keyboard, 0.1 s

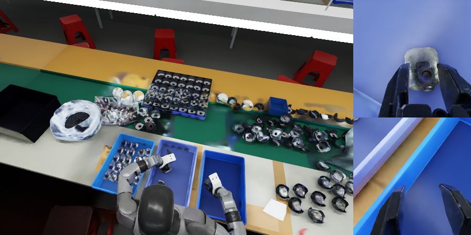R 213 1026 341, -30 72 63, 91 1 42, 37. L -23 1086 459, 41 90 14, 31 0 -95, 29. Camera 1120, 3 79 62, 100 -3 0

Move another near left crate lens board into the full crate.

-
